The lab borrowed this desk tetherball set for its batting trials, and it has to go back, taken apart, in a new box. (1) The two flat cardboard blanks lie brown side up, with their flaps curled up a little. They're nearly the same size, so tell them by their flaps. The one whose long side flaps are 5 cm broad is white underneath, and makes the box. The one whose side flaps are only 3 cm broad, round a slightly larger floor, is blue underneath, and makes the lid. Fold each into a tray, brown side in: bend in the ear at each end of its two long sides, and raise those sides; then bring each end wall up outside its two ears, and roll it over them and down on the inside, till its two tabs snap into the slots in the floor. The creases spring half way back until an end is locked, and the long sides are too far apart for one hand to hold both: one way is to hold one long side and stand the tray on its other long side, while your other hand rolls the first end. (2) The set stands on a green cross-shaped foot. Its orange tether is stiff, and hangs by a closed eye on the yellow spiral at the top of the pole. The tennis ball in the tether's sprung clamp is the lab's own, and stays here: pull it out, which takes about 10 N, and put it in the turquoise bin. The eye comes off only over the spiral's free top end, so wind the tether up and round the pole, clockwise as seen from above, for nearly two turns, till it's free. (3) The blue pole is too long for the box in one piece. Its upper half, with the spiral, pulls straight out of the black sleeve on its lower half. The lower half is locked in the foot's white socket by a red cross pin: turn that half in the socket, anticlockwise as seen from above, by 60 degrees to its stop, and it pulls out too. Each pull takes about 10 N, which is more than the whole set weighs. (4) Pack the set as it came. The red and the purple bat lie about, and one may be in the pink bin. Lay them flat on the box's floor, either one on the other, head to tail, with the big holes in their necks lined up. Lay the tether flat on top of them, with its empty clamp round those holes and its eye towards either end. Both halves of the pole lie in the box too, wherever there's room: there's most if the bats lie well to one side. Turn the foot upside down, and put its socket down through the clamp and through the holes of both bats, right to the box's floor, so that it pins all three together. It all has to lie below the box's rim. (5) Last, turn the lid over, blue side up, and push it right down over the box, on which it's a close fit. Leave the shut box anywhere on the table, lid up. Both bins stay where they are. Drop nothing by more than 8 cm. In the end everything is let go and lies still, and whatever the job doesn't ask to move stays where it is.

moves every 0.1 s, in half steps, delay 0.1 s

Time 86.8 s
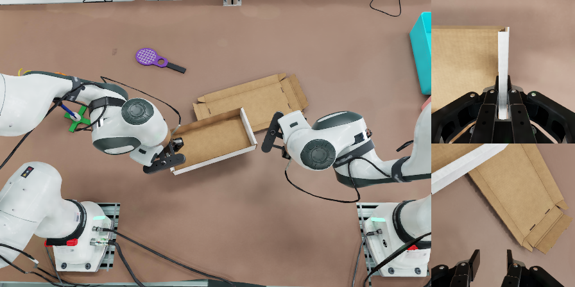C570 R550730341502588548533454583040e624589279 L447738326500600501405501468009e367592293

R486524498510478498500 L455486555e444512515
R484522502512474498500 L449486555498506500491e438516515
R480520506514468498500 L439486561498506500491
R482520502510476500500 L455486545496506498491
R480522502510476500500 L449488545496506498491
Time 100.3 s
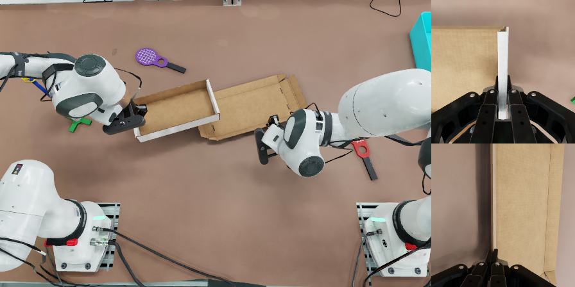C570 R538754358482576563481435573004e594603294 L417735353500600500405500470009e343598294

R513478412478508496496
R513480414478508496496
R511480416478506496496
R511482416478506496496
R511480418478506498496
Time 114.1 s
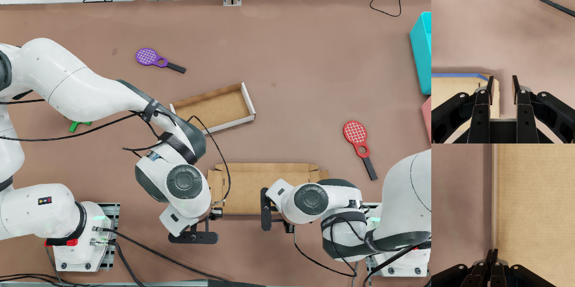C570 R546752276500600500501500600004e610591273 L478728269500599487400500501028e380625337

hold
L514528500502500500472
L528554500502500500472
L540578499500500500475
L544572495500500500492
L550576497
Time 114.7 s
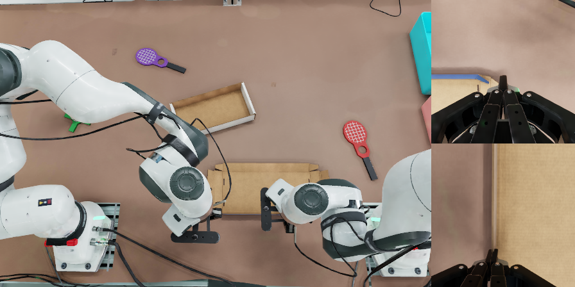C570 R546752276500600500501500600004e610591273 L479734270500599488400500501000e384626337

L554578499
L552576501
L542578503
L532578504
L524556514
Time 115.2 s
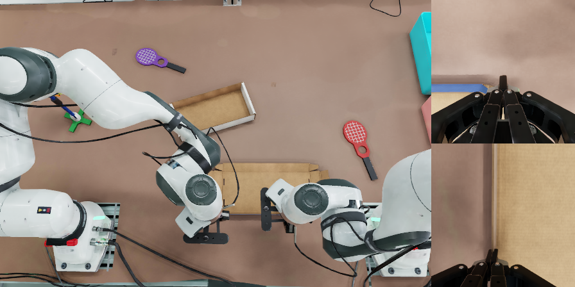C570 R546752276500600500501500600004e610591273 L484748270500599489400500501000e394630337

L520536522
L523518538
L527510552
L539508557
L545508557494504500500
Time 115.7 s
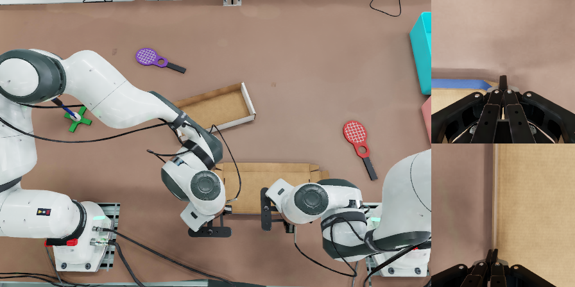C570 R546752276500600500501500600004e610591273 L486753276500600490400500499000e397631337

L537510539494504500500
L526510516494504502500
L502486500494504504500
L486460496494504504500
L480450522488504504500
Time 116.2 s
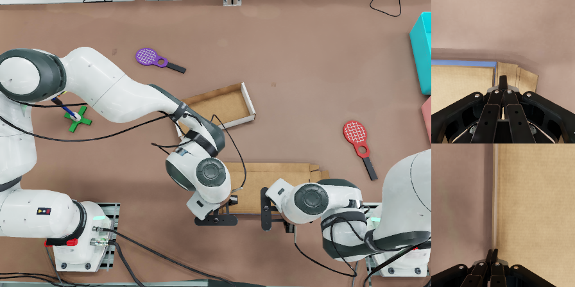C570 R546752276500600500501500600004e610591273 L491752282502599490400502499000e394632339

L473448550480504504500
L471468554480504504500
L473486564476504504500
L479498562470504504500
L487502562466506506500
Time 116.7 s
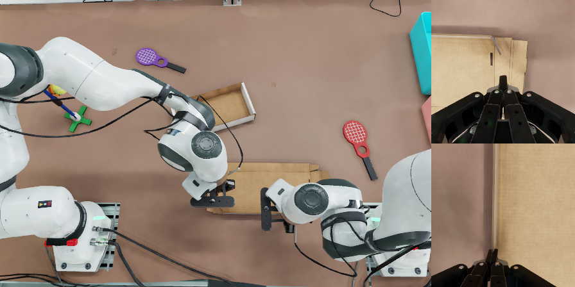C570 R546752276500600500501500600004e610591273 L488744293502599484400502499000e383632341

L497502570464504503500
L503504574462504501500
L505506574462504501500
L505508574460504501500
L505508574460504501500
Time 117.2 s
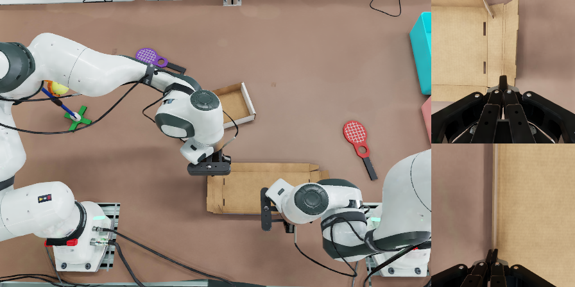C570 R546752276500600500501500600004e610591273 L486744310501595469400500499000e373640345

L507508574462504499500
L507510574462504499500
L507512576462504499500
L507514570462504499500
L509538540470504498500
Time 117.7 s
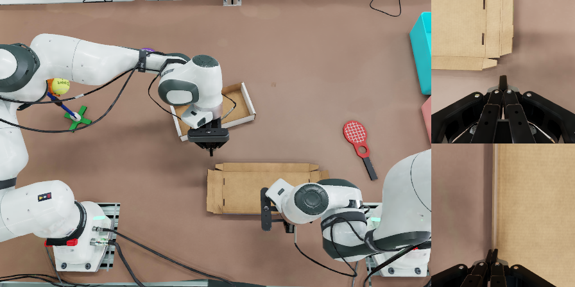C570 R546752276500600500501500600004e610591273 L484744328500588453400499499000e370650348

L514562512476504498500
L516574480482506500500
L517576464486506500500
L517556460490506498500
L517540462494506496500
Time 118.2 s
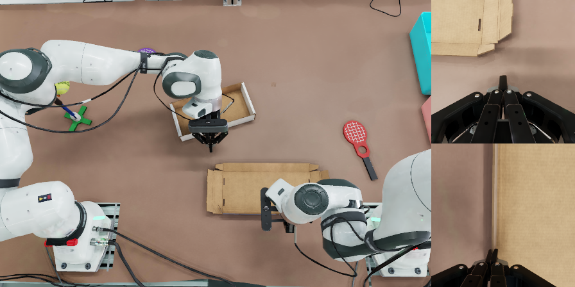C570 R546752276500600500501500600004e610591273 L484752331500583444400499499000e371658350

L514528466496504496500
L511522464
L507522458
L505522452
L513514448
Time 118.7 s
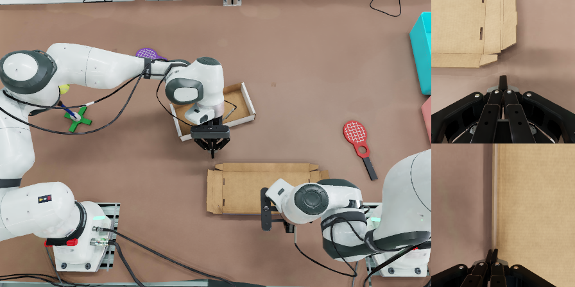C570 R546752276500600500501500600004e610591273 L485754326500582443400500500000e372660350

L521506444
L537498451
L549492455
L540496467
L528504478
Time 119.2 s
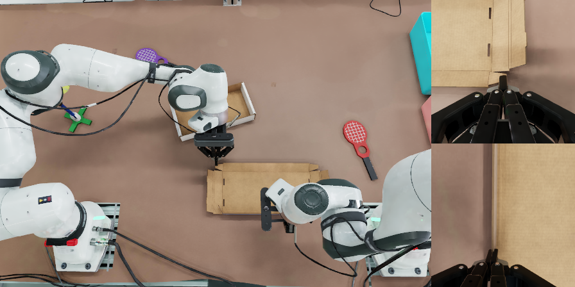C570 R546752276500600500501500600004e610591273 L489752318500582443400500500000e374660350

L500492502
L476476524
L450466533
L423460535
L408462527
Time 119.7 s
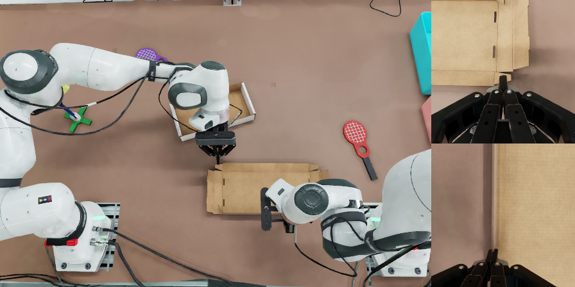C570 R546752276500600500501500600004e610591273 L489748321502582443400501499000e373659350

L422472511498506502500
L428478501498508502500e452456487
L438482493498508502500
L444484491498508502500
L448484491498508504500
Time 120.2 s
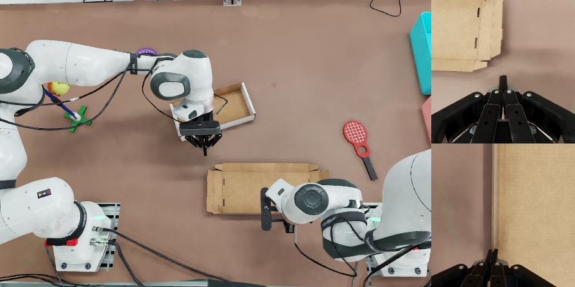C570 R546752276500600500501500600004e610591273 L479744326503583444400502497000e362656348

L450484493496508504500
L456486493496508502500
L460488491496508502500
L462488491496508502500
L462488489496508502500
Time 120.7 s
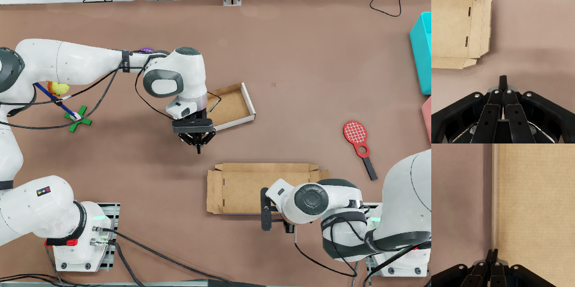C570 R546752276500600500501500600004e610591273 L473742328502583444400501497000e358654347

L464488489496508502500
L470488490496508502500
L474490488496508500500
L478492486496508500500
L480492486496506502500
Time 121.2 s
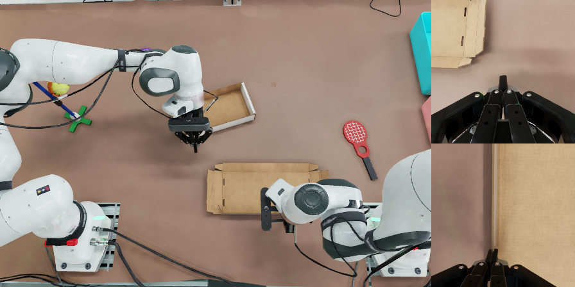C570 R546752276500600500501500600004e610591273 L471741328502583444400501498000e355653347

L482492486496506502500
L482492486498506502500
L482496490498506502500
L486498496
L490502500
